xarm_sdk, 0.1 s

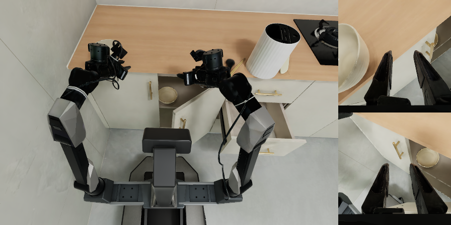R 370 -68 298, 60 62 -49, 58 -77 -27, 33. L 444 179 276, 78 -38 -50, -57 -77 -31, 33. Camera -165 0 836, 54 -2 -84, 0 -100 3
right.set_servo_cartesian([369.8, -68.2, 297.6, -151.4, -55.7, 12.5])
right.set_gripper_position(262)
left.set_servo_cartesian([443.9, 179.0, 276.4, -148.6, -54.0, -62.7])
left.set_gripper_position(262)

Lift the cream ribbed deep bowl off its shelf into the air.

right.set_servo_cartesian([369.9, -68.3, 297.9, -151.3, -55.7, 12.4])
right.set_gripper_position(269)
left.set_servo_cartesian([461.2, 228.7, 312.9, -146.6, -59.6, -58.8])
left.set_gripper_position(269)
